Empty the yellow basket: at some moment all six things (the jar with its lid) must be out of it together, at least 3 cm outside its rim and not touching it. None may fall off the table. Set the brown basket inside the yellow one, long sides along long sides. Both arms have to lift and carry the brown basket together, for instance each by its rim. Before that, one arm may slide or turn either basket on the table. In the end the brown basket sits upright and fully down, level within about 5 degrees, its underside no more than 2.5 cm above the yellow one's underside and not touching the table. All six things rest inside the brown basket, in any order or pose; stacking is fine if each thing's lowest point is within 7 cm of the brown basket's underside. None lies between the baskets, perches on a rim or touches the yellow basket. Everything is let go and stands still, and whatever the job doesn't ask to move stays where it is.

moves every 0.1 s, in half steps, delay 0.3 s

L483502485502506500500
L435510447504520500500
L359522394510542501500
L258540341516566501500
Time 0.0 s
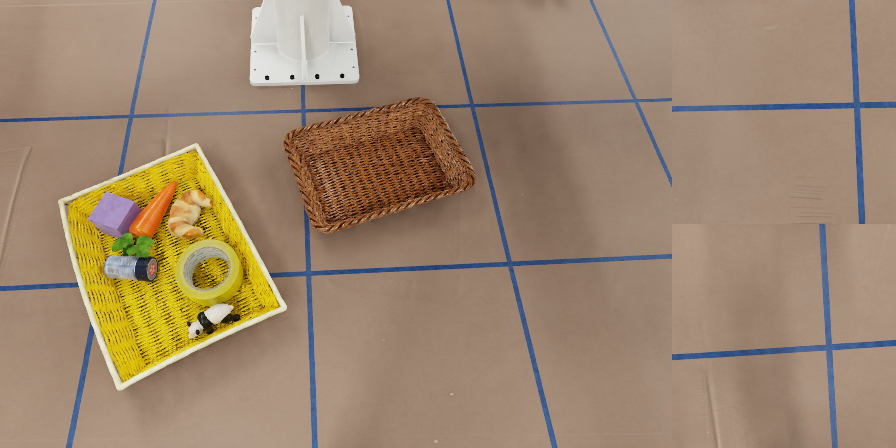C565 R299651314504600503400504499088 L707651360509599492401508492088

L283536361514558501500
L331530398510544501500
L259544389514558503500
L311536419510544503500
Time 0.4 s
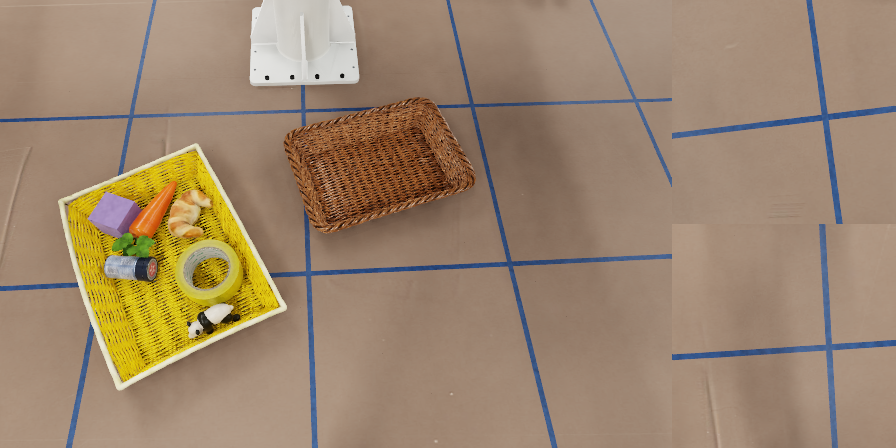C565 R299651314504600503400504499088 L693653349507600494401508506088

L188558399516570507500
L245548424512556505500
L301538446510544505500
L204554454513560509500
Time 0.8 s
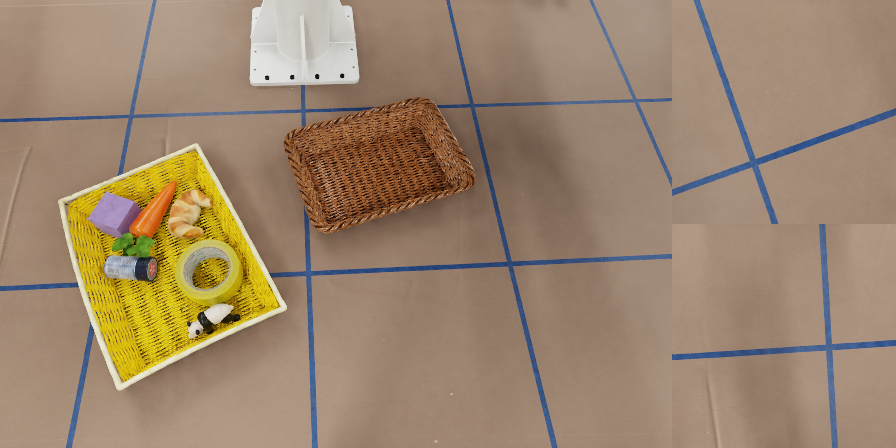C565 R299651314504600503400504499088 L671657337506600497404506526088

L265542470512548507500
L136560485517572513500
L206548496513558511500
L275536503509544509500
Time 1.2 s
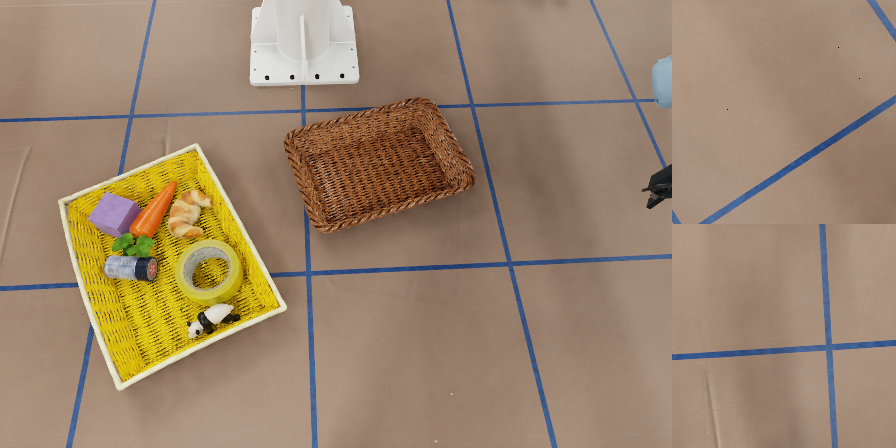C565 R299651314504600503400504499088 L637663327503600502413502550088

L197542534513556513500
L265532532511544511500
L171538566515560515500
L241528559511548513500
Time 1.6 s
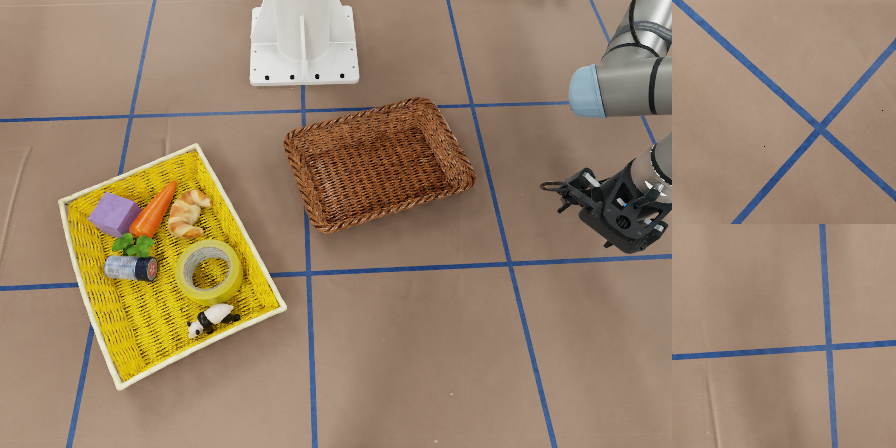C565 R299651314504600503400504499088 L602669326500600507428495569088

L195526588513556517500
L273516571509542513500
L266512586511544513500
L306508577509536511500
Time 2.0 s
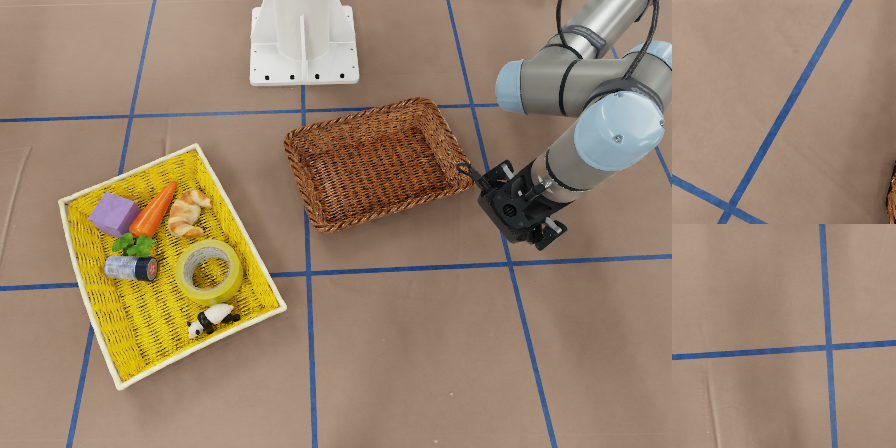C565 R299651314504600503400504499088 L568673331496599513445487583088

L360504559507526509500
L409502540504516506500
L450502523502508502500
L475500512
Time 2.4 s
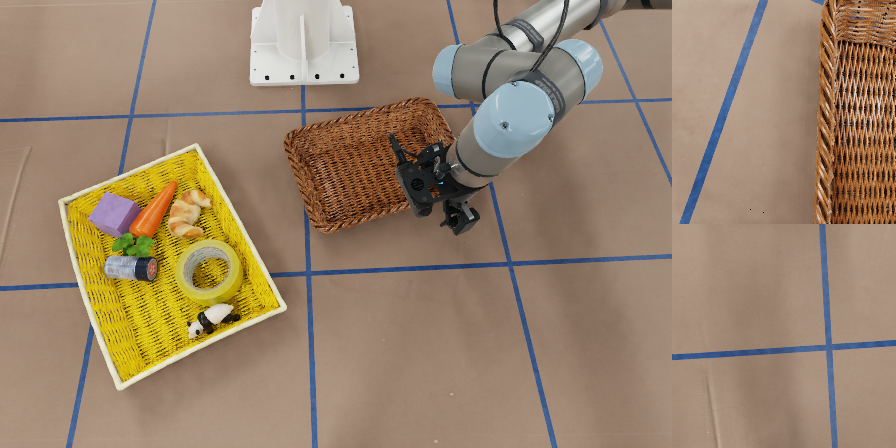C565 R299651314504600503400504499088 L541675341494598518462481590088

L488500505
L494500502
L496498500
hold
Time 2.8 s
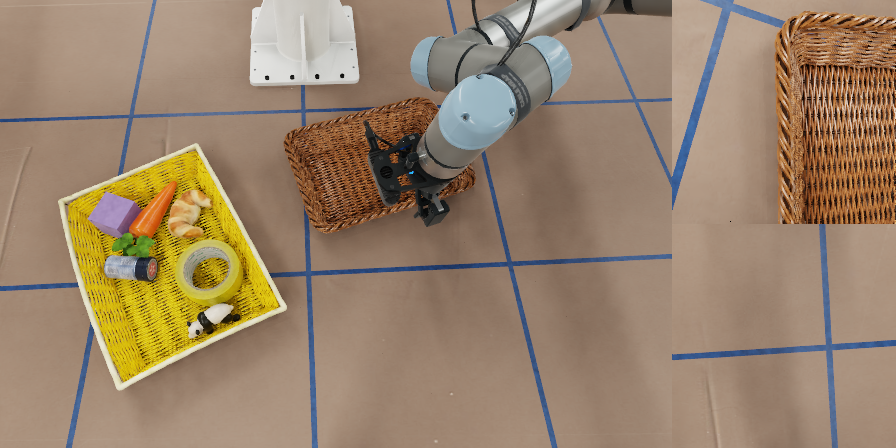C565 R299651314504600503400504499088 L533675344493598520466479592088

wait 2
L502512500500500502470
L506522498500500502470
L508534499500500502470
L512544501
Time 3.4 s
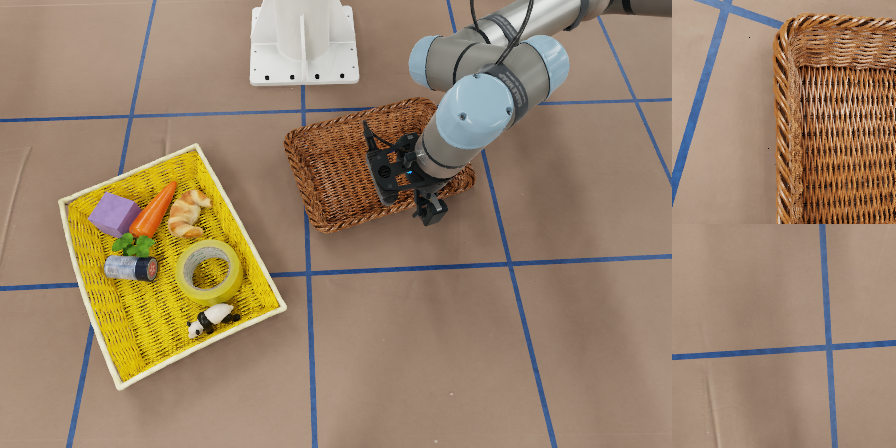C565 R299651314504600503400504499088 L532675345493598520466479592088

L510548503500498500486
L510550505
L508552505
L508542505
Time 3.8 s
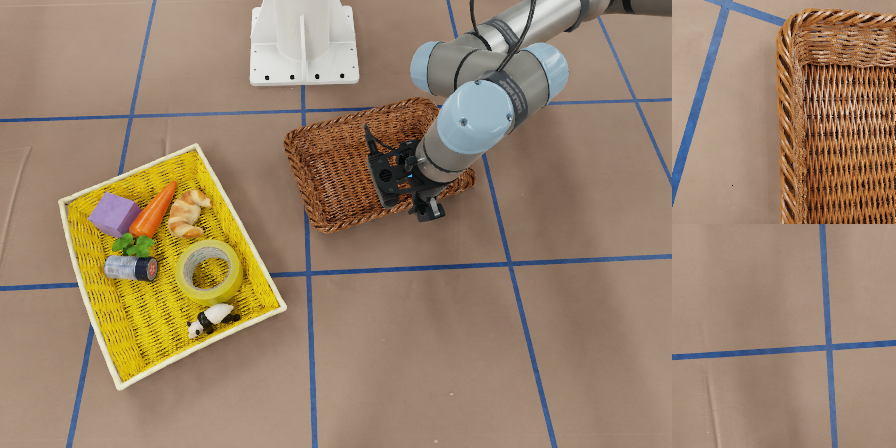C565 R299651314504600503400504499088 L533678344493598519467479592058

L506542506
L503542508
L502534506500500500460
L502526506502500500460
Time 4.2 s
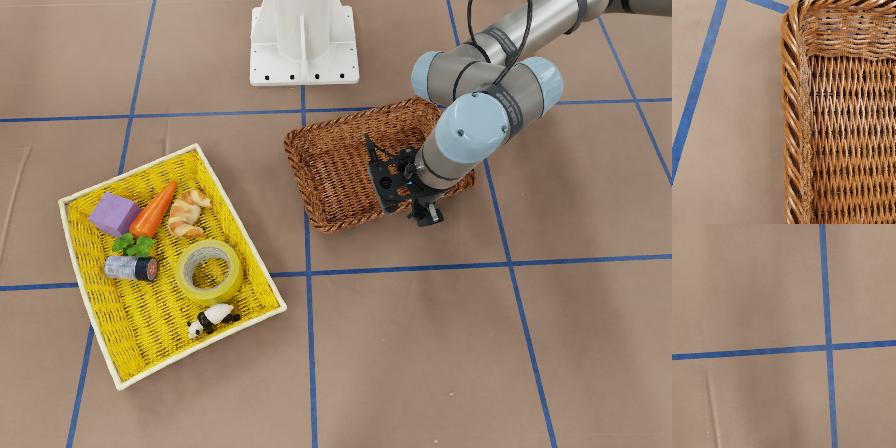C565 R299651314504600503400504499088 L533684345492598519466479592058

L502516504502500500460
L502510502
L502506502500500500460
L502504502500500500473
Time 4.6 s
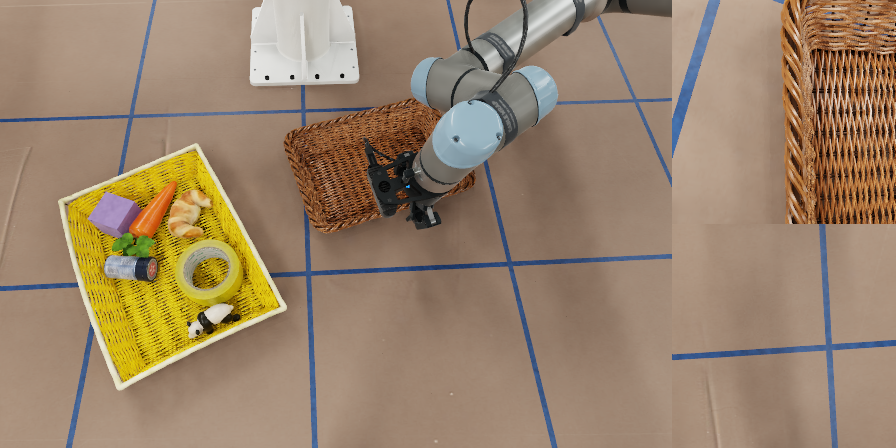C565 R299651314504600503400504499088 L533688345492598519466479592050

L500502502500500500482
L502502500500500500482
L508502501500490500485
L514502501500480500485
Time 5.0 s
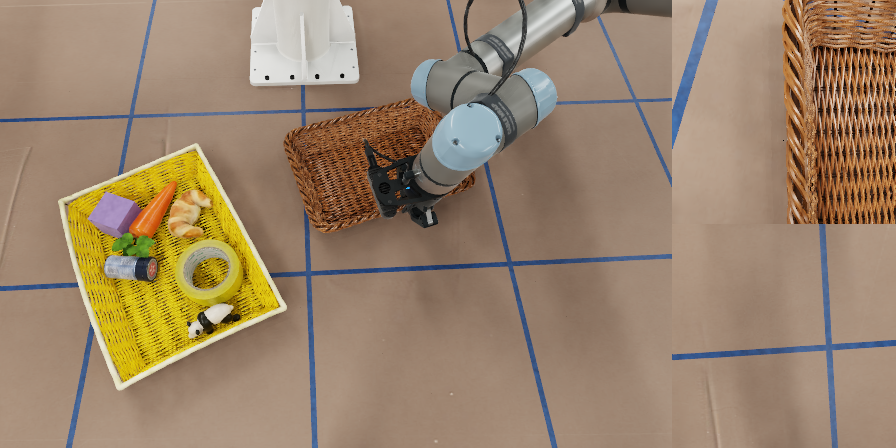C565 R299651314504600503400504499088 L533688345492598520466479592018

L522502503500464500485
L530502506500452500490
L536502508500442500490
L539502513500436500490
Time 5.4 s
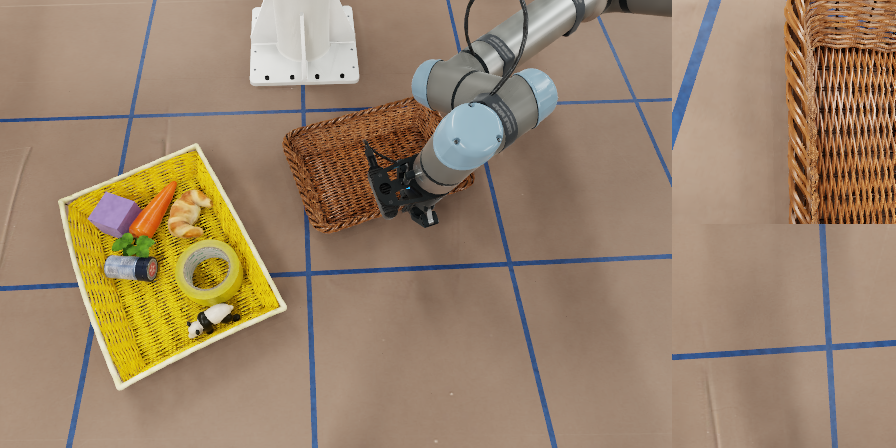C565 R299651314504600503400504499088 L534688345492598519463479591016

L537502517500432500490
L537500521502430500490
L532500524502430500490
L528500526502430500490
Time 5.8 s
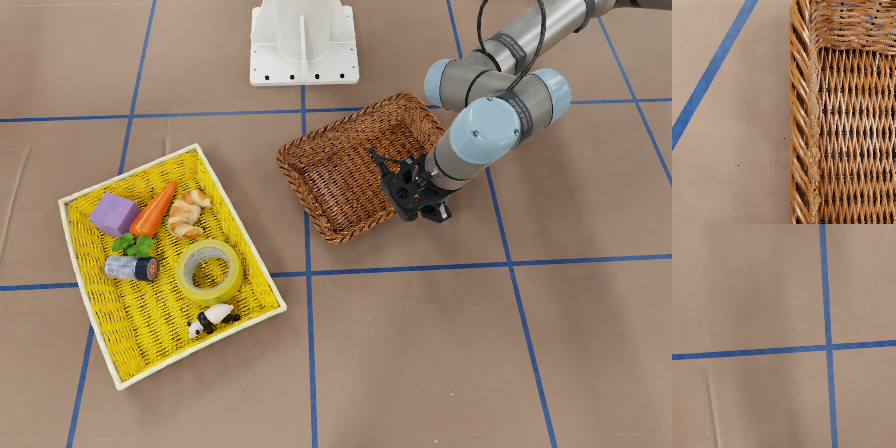C565 R299651314504600503400504499088 L537689347488598517445479581016

L522500530500430500490
L516502533500430500490
L510502537500430500490
L505502538500430500490
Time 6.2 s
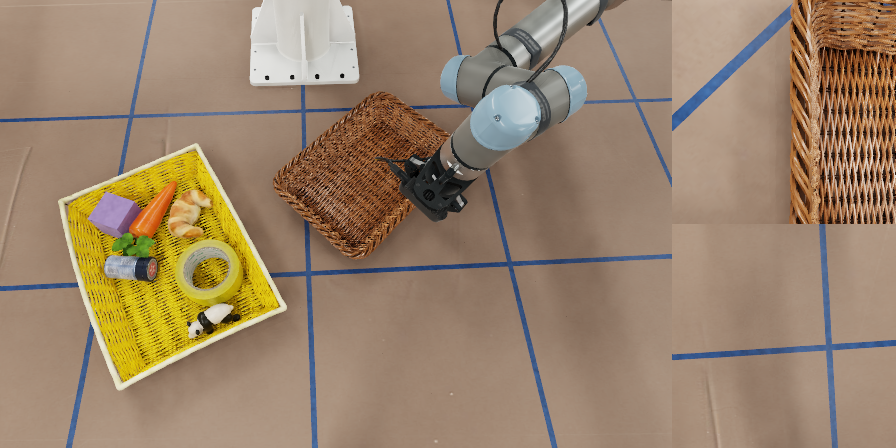C565 R299651314504600503400504499088 L540688349483598513424479561016

L499502540500430500490
L495502540502430500490
L489502541502430500490
L485500541502430500490
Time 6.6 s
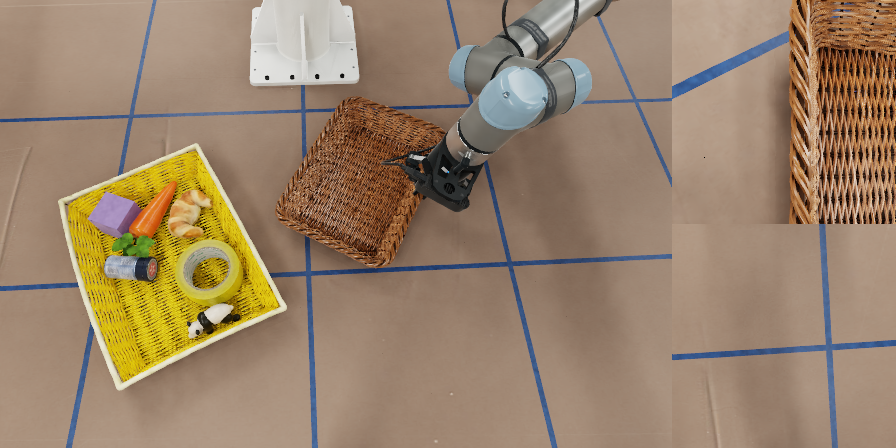C565 R299651314504600503400504499088 L542688353480598507409479536016

L479500541500432500490
L473500538500434500490
L478500531500448500490
L474502528500450500490
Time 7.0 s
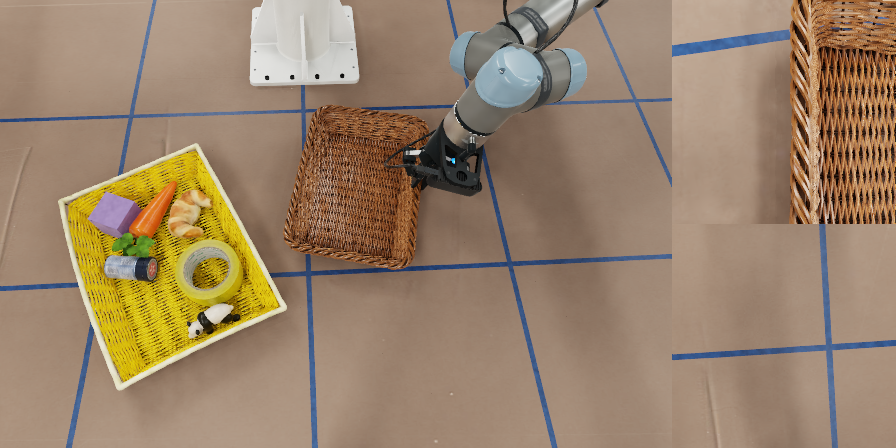C565 R299651314504600503400504499088 L540688358479598502403479509016

L470502526500450500490
L470502522500456500490
L469502520500454500490
L465500520502456500490
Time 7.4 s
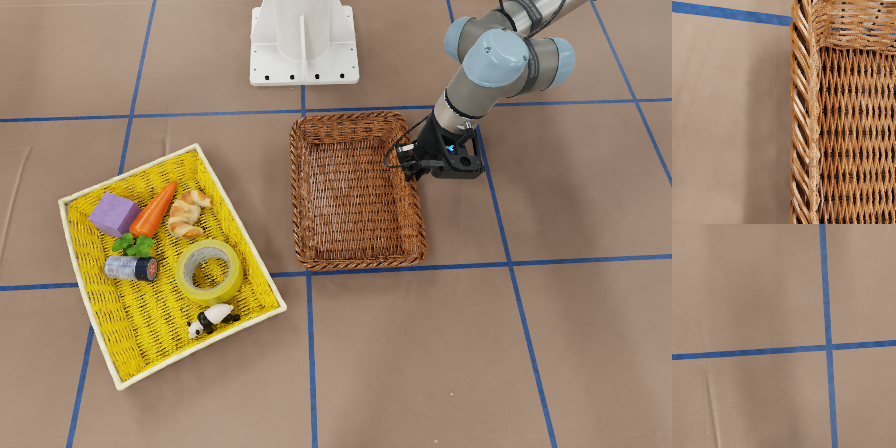C565 R299651314504600503400504499088 L537688362479598497403479485016

L465500518502458500490
L461500513502460500490
L461500507500464500490
L470500504500474500490
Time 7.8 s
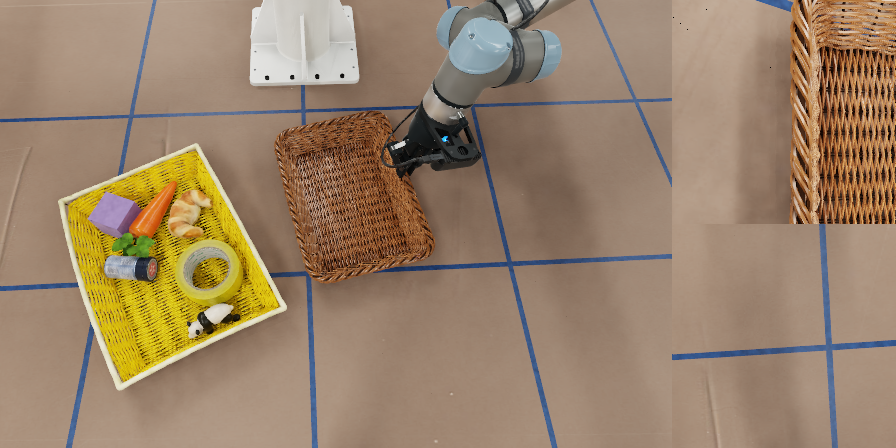C565 R299651314504600503400504499088 L534689364480598493407479469016

L480500503500482500490
L488500501500490500525
L494500502500494500525
L498500502500498500525
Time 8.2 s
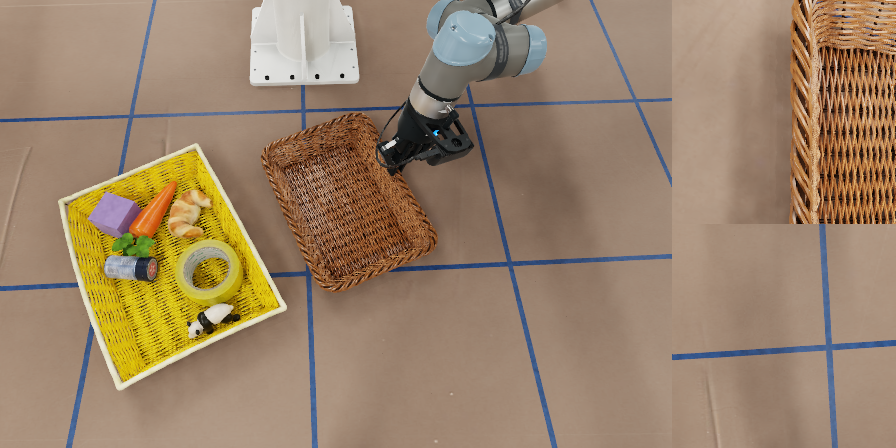C565 R299651314504600503400504499088 L529688365481598490414479454016

L498500502500498500525
L504480504500500500514
L510460507
L533430518500500500515
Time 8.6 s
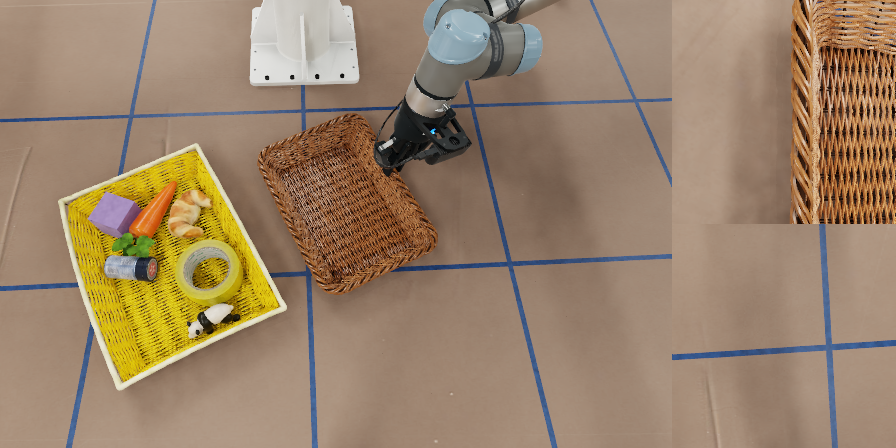C565 R299651314504600503400504499088 L528689365482598490415479451033

L554406530500500500515
L577392541500500502515
L595386551498500502515
L604384557
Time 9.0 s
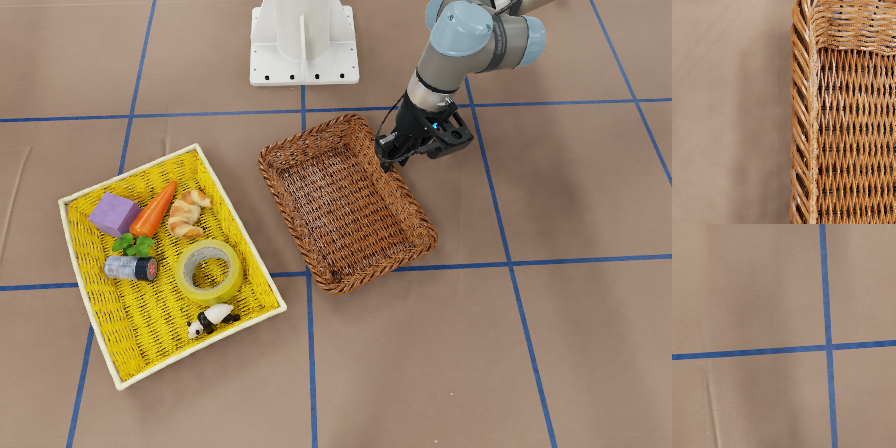C565 R299651314504600503400504499088 L529684366482598490415479451040

L610384562
L614384564498498504500
L614384566
L614386564
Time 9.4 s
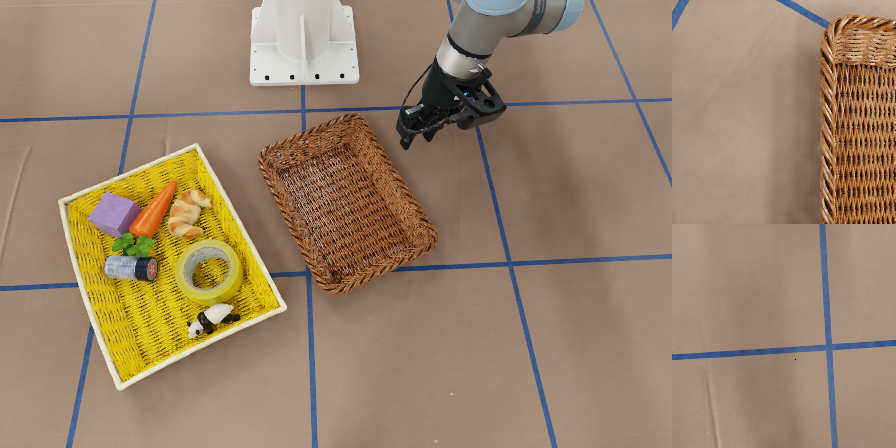C565 R299651314504600503400504499088 L539671372481598489416478451056

L612386564
L597402555
L583416548
L558442534
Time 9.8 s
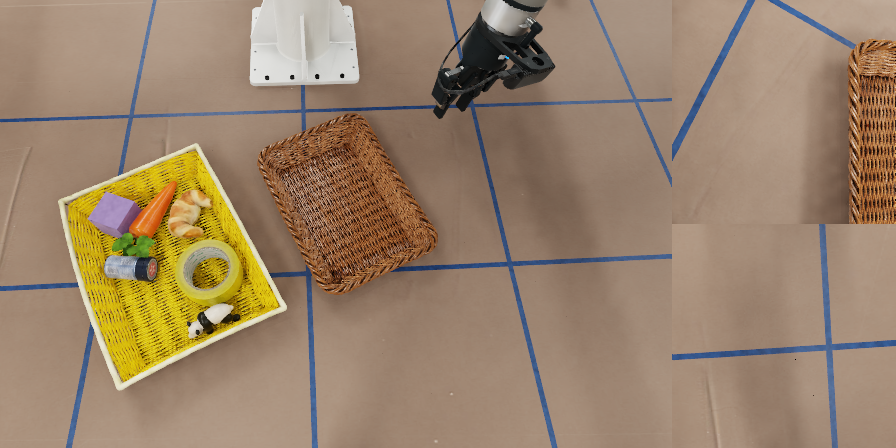C565 R299651314504600503400504499088 L551659379480597488416477451056

L537462521
L521478511
L512488505
L506494502
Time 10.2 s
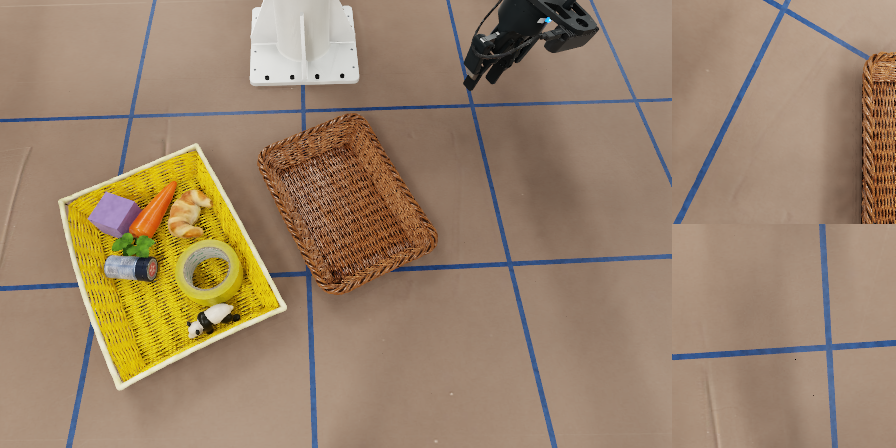C565 R299651314504600503400504499088 L562648385479597488416476451056

L504498500
hold
hold
hold
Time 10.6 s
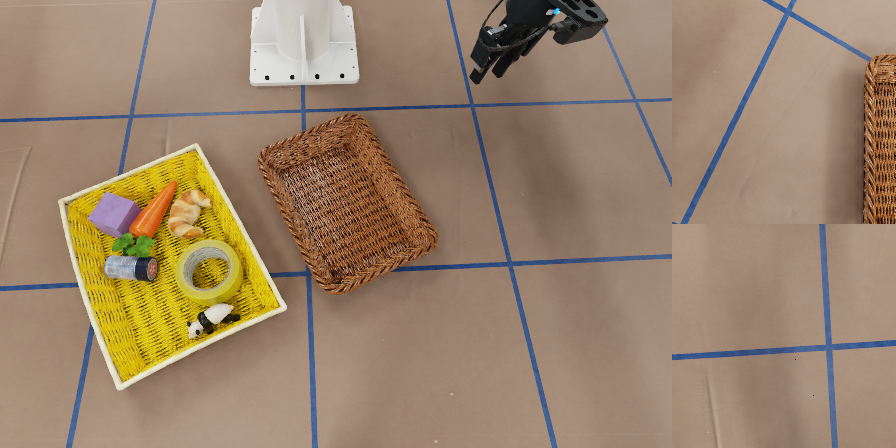C565 R299651314504600503400504499088 L564645387479597488416476451056

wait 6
R506502500
R522508498500502502500
R550516497502506504500
R582526496501508508500
R618536498501512510500
R652546500501516512500
R684554509501518512500
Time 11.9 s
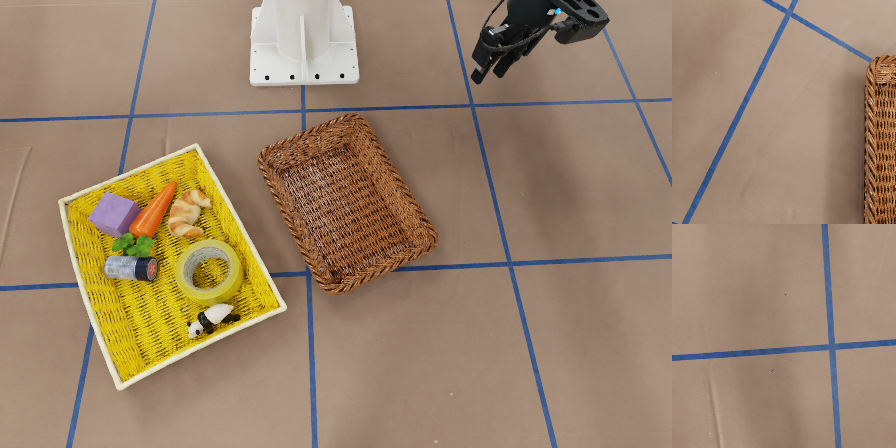C565 R301652314504600503400504500088 L564645387479597488416476451056

R709562520499522512500
R730566534497522510500
R745568549495524510500
R694552541496518506500
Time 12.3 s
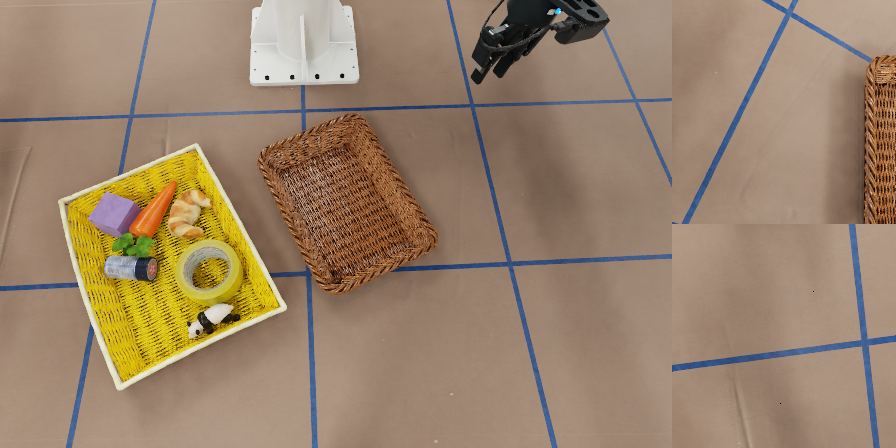C565 R318658315499600504400499506088 L564645387479597488416476451056

R699552554494520504500
R702550566494522502500
R717552583494524498500
R724550597494526496500
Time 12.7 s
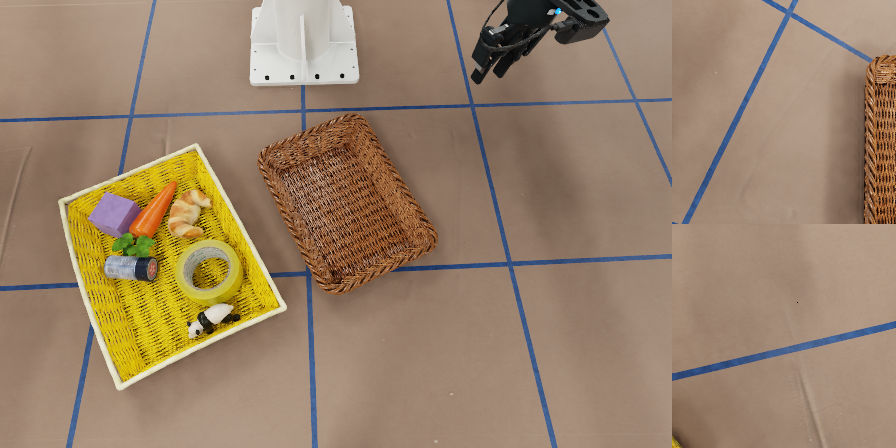C565 R342665318495600504401495514088 L564645387479597488416476451056

R717544605494526494500
R699536606495524492500
R674528600497522492500
R641520586499518492500
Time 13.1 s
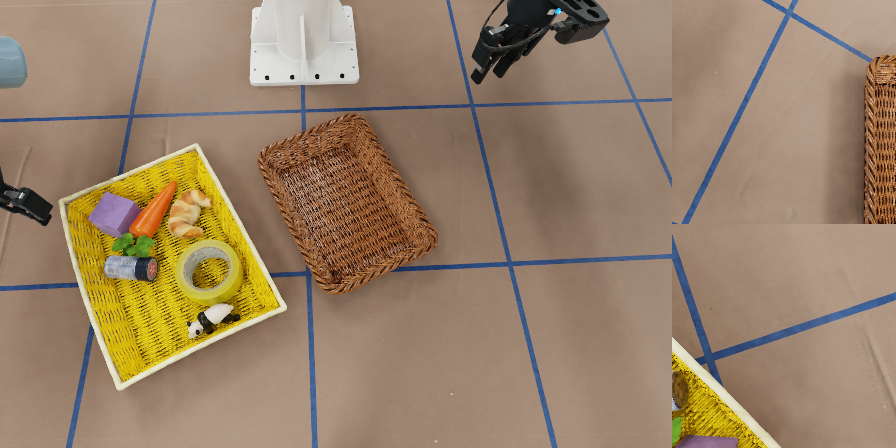C565 R369672328495600502403495525088 L564645387479597488416476451056

R602514565498512494500
R565508543498508496500
R538504525
R521500513
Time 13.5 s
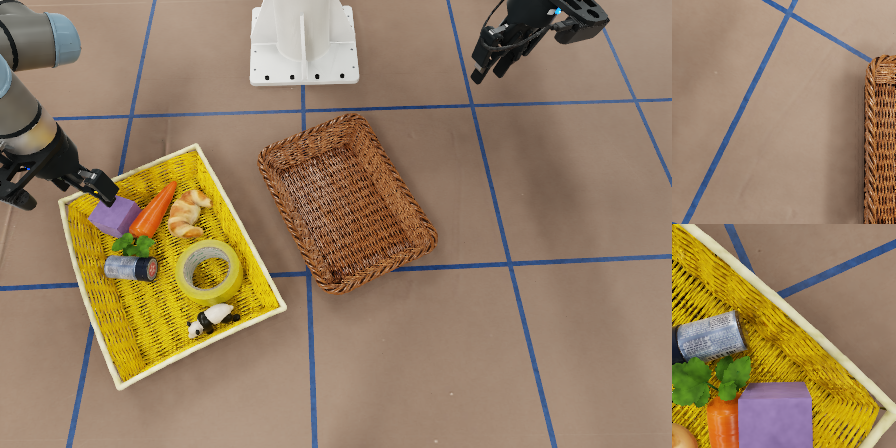C565 R391676340499600500406498534088 L564645387479597488416476451056

R512500507
R508498503
R506498500
R504498500
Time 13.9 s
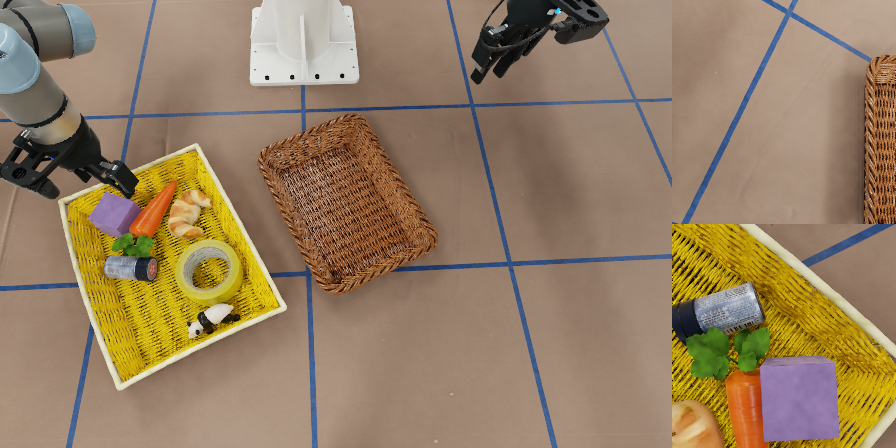C565 R397677344500600500407500537088 L564645387479597488416476451056

R504498500
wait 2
R499504490500498500500
R495510480500496500500
R490516469500494500500
R490516473
R490522475
R490528477500494500500
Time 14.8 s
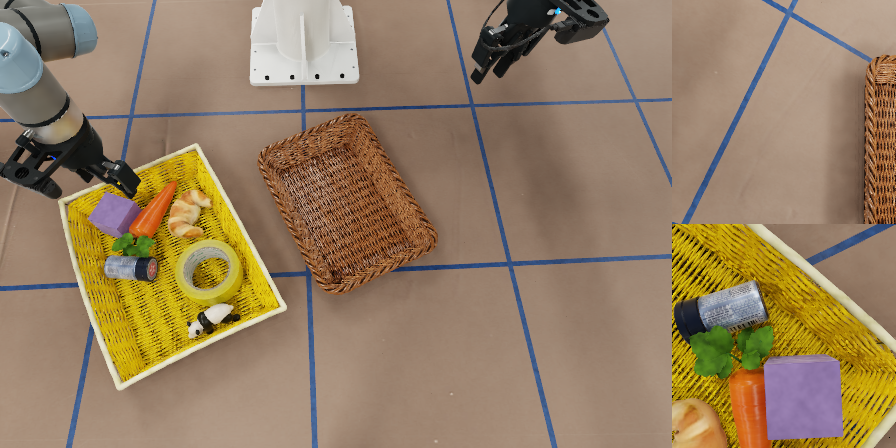C565 R397677344500600500407500536088 L564645387479597488416476451056

R490534477500494498500
R490538477500494498500
R491536479500494498500
R493538483
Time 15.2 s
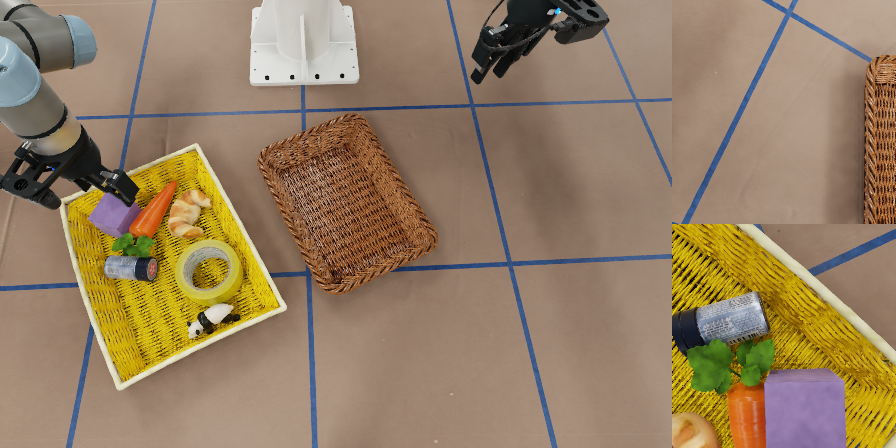C565 R396680341500600500406500534088 L564645387479597488416476451056

R497540490
R498534494
R500532498
R500528498
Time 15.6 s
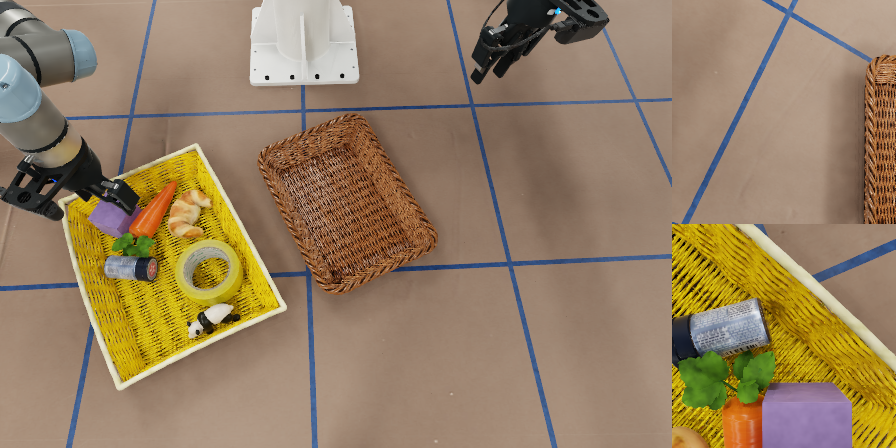C565 R395684338501600500405501532088 L564645387479597488416476451056

R498520498500500502460
R498512498500500502460
R498508500500500500460
R500504500
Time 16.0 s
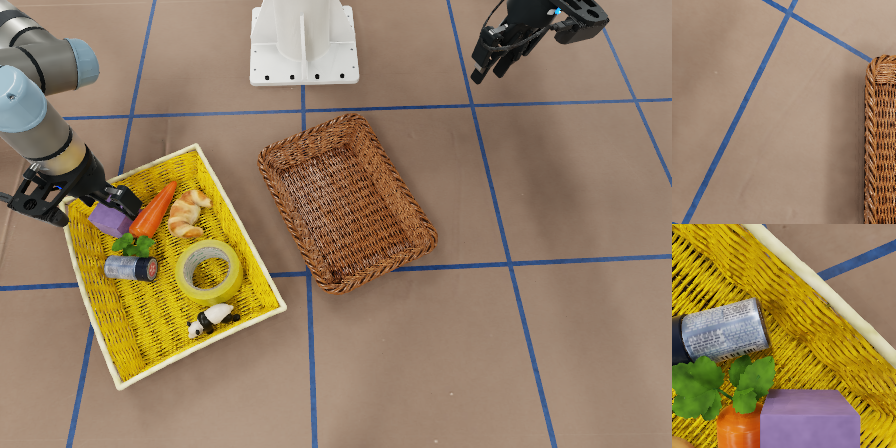C565 R395688338501600500405501531088 L564645387479597488416476451056

R500502500502500500460
R498502500502500500460
R498478500502500500460
R498454500500500500460
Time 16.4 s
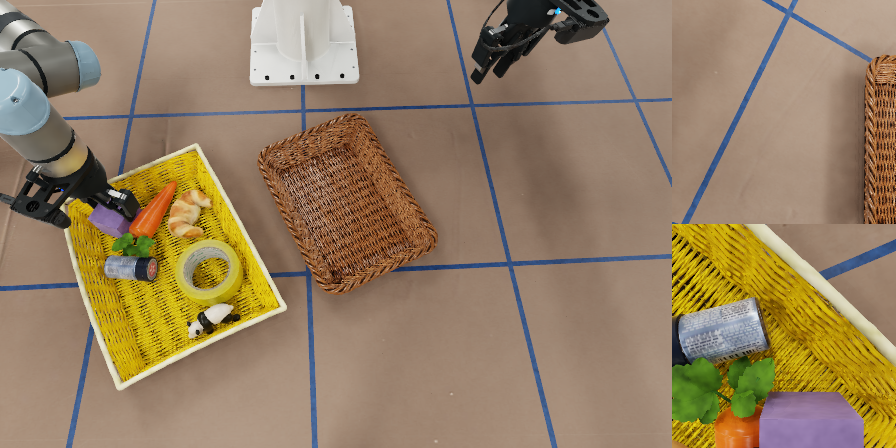C565 R395689338500600500405500531065 L564645387479597488416476451056

R504412498500502500460
R512378499
R540362499500510500490
R570356499500518500490
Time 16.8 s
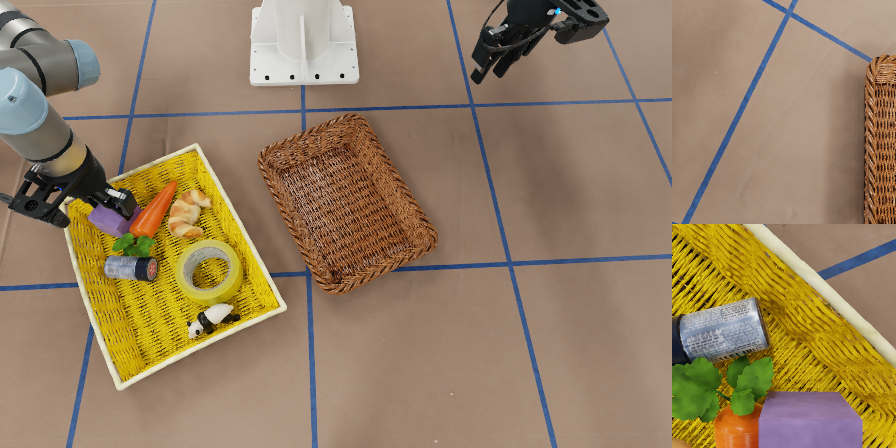C565 R395687338500600500405500531057 L564645387479597488416476451056

R598360499500526500490
R616364498500532500490
R625370496500534500490
R629372497500534500490
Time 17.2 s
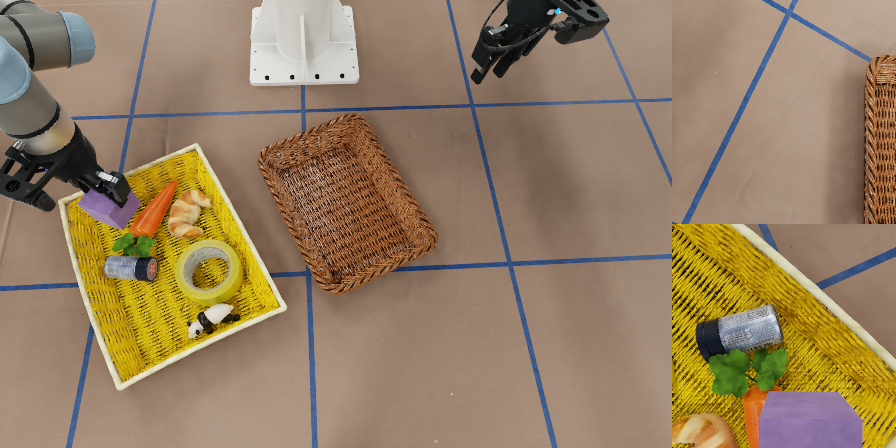C565 R399672338500600500406500534057 L564645387479597488416476451056

R614390498500528500490
R598404499500522500490
R568432499500514500490
R542456499500508500490
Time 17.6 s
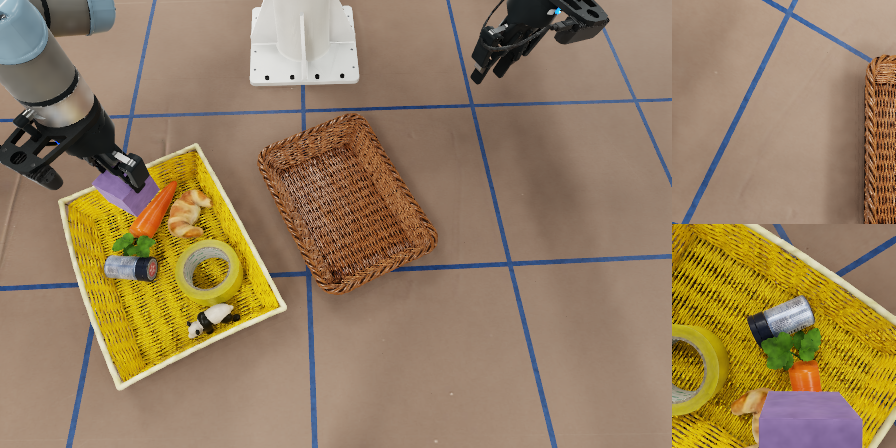C565 R412658337500600500411500545057 L564645387479597488416476451056

R524476500
R512488499
R506494498
R502496498
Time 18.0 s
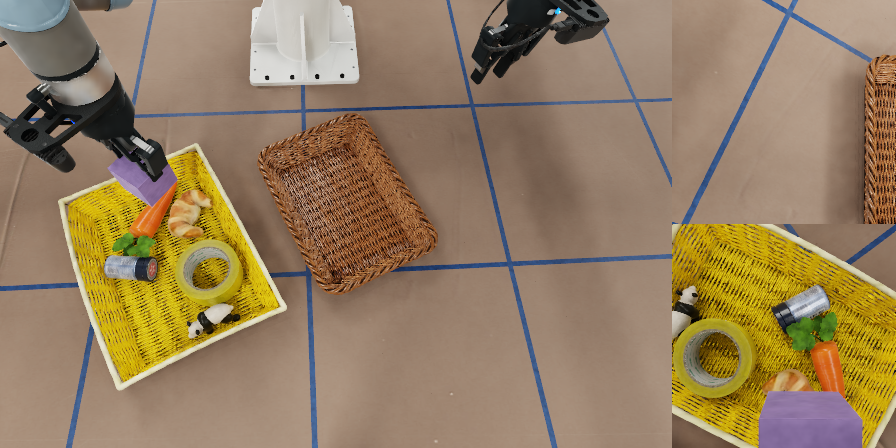C565 R423647337500600500415500553057 L564645387479597488416476451056

hold
hold
hold
hold
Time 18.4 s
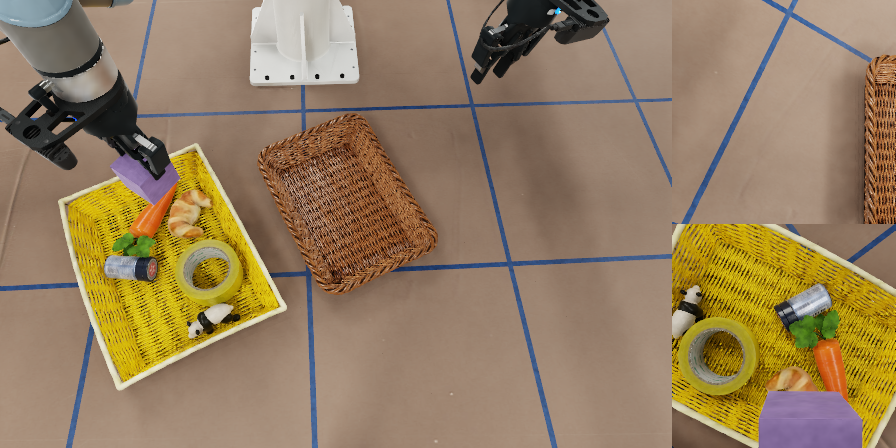C565 R424646337500600500415500553057 L564645387479597488416476451056

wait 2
R506504498
R527514488500504500490
R558528476500508500490
R597546462500514500490
R637562453500520500490
R676574446500526502490
R712582446500530502490
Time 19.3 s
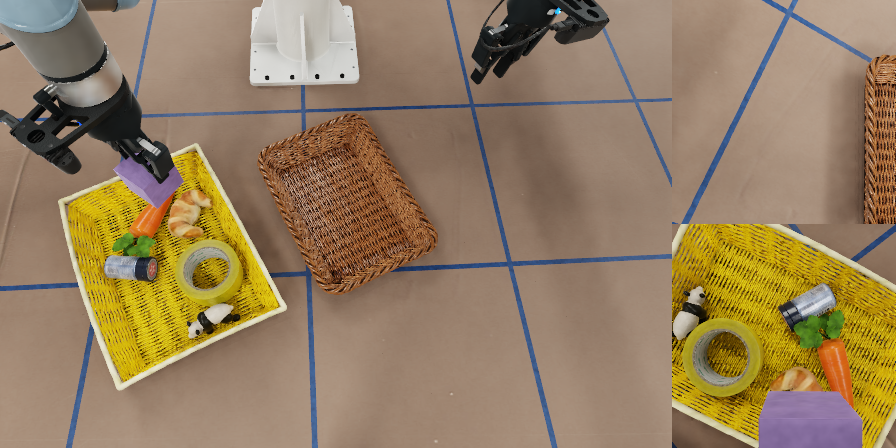C565 R427647335500600500416500555057 L564645387479597488416476451056

R742586452500534502490
R693566469500526500490
R708564480500528500490
R719560491500530500490
